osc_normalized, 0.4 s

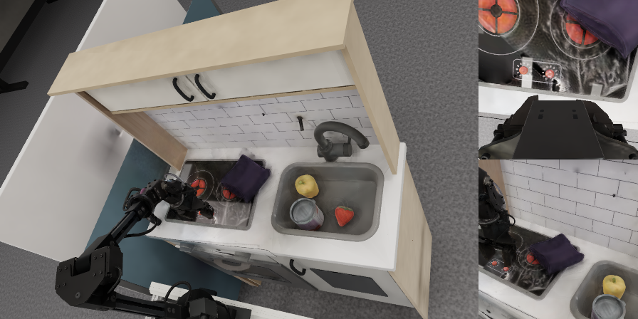R 225 68 68, 5 1 -100, 9 -100 0, 40. Camera -29 -501 767, 42 53 -74, 22 -85 -48

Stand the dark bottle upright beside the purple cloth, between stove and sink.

[-0.051, 0.576, 0.105, 0.005, 0.025, 0.080, -0.60]
